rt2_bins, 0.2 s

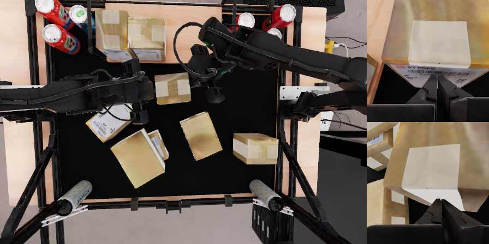R 74 -63 130, -40 57 -71, 91 26 -31, 0. L 56 58 131, 13 -65 -75, -99 -13 -6, 0. Camera 6 6 751, -8 -7 -99, 0 -100 7

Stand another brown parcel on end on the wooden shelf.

0 133 125 143 127 127 130 255 128 124 142 126 127 134 255
